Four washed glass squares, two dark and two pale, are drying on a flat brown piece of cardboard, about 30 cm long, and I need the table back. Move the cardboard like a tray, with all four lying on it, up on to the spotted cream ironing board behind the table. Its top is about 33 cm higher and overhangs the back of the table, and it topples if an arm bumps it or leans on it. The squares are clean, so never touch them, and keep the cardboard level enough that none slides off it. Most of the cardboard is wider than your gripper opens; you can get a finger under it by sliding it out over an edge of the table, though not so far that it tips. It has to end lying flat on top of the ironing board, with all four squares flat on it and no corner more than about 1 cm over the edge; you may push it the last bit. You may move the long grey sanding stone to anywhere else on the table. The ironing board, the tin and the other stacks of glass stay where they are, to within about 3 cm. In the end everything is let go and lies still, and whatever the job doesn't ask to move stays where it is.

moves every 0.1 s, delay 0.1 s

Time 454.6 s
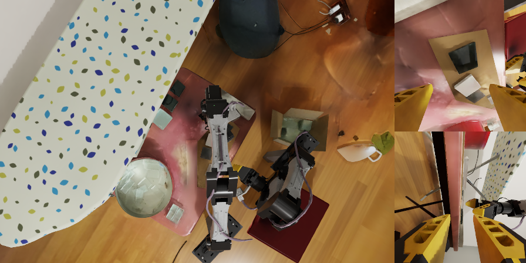C584 R542825246420504559495400498038 L527817281510598482557480420093

L503504498
hold
hold
hold
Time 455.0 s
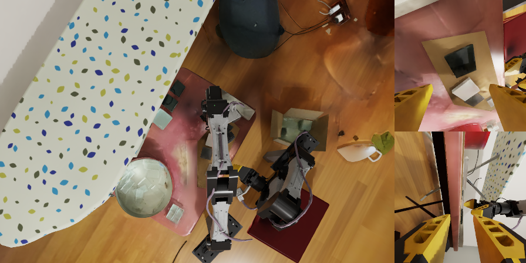C584 R542825246420504559495400498038 L528819280512597481556478421093

hold
L499504500
L499507501
L499510500
L499512500
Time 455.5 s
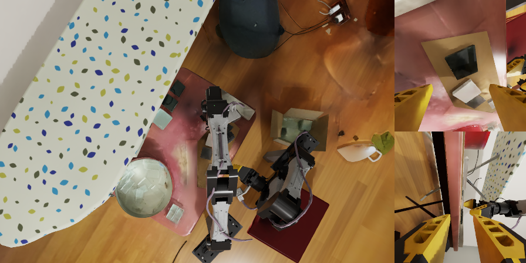C584 R542825246420504559495400498038 L528820280512598482556478420093

L499514499
L499515499
L500514497
L502517495
